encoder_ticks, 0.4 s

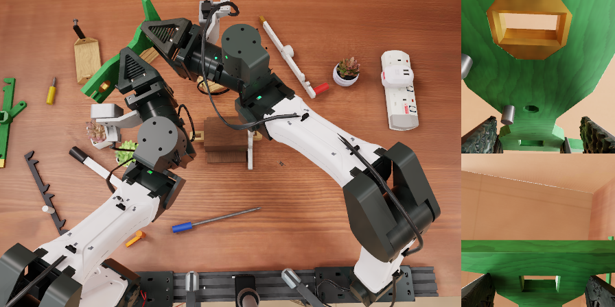R joints 37 110 79 30 -25 80, 421 148 305, 48 88 -2, 14 -9 -99, 60. L joints -32 78 37 52 -55 -90, 376 179 301, 91 40 9, -14 9 99, 55. Camera 27 19 880, 30 0 -95, -3 -100 -1
2470,3295,2948,2384,1759,2956,60,1680,2938,2466,2634,1422,1028,55

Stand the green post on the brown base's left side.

2470,3296,2948,2384,1759,2956,18,1705,2963,2480,2641,1462,1023,55
